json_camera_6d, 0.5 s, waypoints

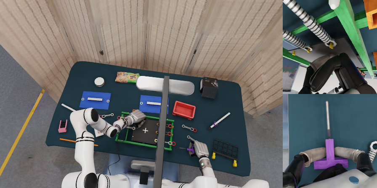R 320 371 1147, -37 38 85, 17 -87 46, 12, tips 14 97 112, 4 114 148, -8 77 94, -25 82 78, -43 75 77. L -4 215 1182, 36 80 48, 66 -58 48, 0, tips 14 98 105, 43 104 136, 34 76 79, 51 74 70, 61 80 51. Camera 1205, 2 -46 -89
{"right": {"position": [0.320, 0.371, 1.147], "rotation": [-0.915, -0.312, -0.255, 0.169, -0.871, 0.461], "gripper": 0.012, "thumb": [0.014, 0.097, 0.112], "index": [0.004, 0.114, 0.148], "middle": [-0.008, 0.077, 0.094], "ring": [-0.025, 0.082, 0.078], "little": [-0.043, 0.075, 0.077]}, "left": {"position": [-0.004, 0.215, 1.182], "rotation": [-0.664, -0.144, 0.733, 0.656, -0.582, 0.480], "gripper": 0.000, "thumb": [0.014, 0.098, 0.105], "index": [0.043, 0.104, 0.136], "middle": [0.034, 0.076, 0.079], "ring": [0.051, 0.074, 0.070], "little": [0.061, 0.080, 0.051]}}

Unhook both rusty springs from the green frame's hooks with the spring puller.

{"right": {"position": [0.319, 0.380, 1.161], "rotation": [-0.915, -0.313, -0.255, 0.169, -0.870, 0.464], "gripper": 0.000, "thumb": [0.014, 0.097, 0.113], "index": [0.004, 0.114, 0.148], "middle": [-0.008, 0.077, 0.094], "ring": [-0.025, 0.082, 0.078], "little": [-0.043, 0.075, 0.077]}, "left": {"position": [-0.004, 0.215, 1.182], "rotation": [-0.665, -0.144, 0.733, 0.656, -0.582, 0.481], "gripper": 0.000, "thumb": [0.014, 0.098, 0.106], "index": [0.043, 0.104, 0.136], "middle": [0.034, 0.076, 0.079], "ring": [0.051, 0.074, 0.070], "little": [0.061, 0.080, 0.051]}}
